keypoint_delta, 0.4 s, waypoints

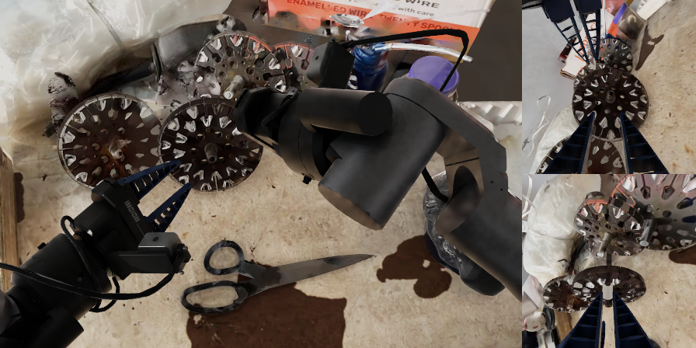R -15 692 360, -45 75 49, 77 60 -22, 11. L -107 737 310, 63 20 75, 35 79 -50, 33. Camera 825, 0 92 39, 100 0 0

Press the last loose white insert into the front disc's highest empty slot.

R500501505505505498496498500 L507504504504502496503493499
